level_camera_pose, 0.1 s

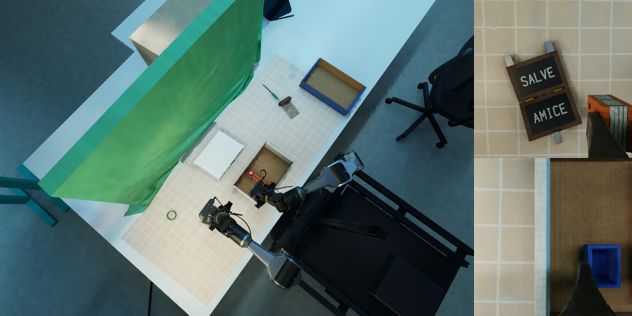R 117 1145 67, -30 92 25, 60 -2 80, 39. L -83 1069 -30, -22 96 18, 61 -1 79, 19. Camera 1218, 0 98 21, 100 0 0
R529786267470592525560498580039 L479767242478596518561499579019

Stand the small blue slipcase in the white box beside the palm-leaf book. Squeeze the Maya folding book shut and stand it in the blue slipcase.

R531778272467591524562502579038 L479767242478596518561499579000
